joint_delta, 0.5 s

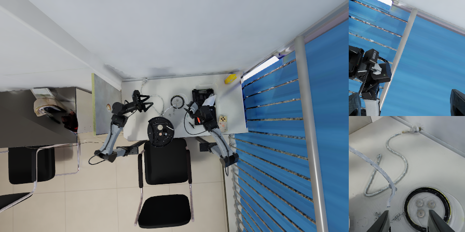R joints 23 83 68 -18 -28 -10, 361 -164 262, 50 72 -49, 78 -62 -11, 31. L joints -24 98 94 3 49 -112, 395 86 429, 29 -96 -1, 38 10 92, 76. Camera 249 -73 1207, 5 1 -100, -4 -100 -1

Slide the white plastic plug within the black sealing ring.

R405589445628359329501 L500500500500500500501
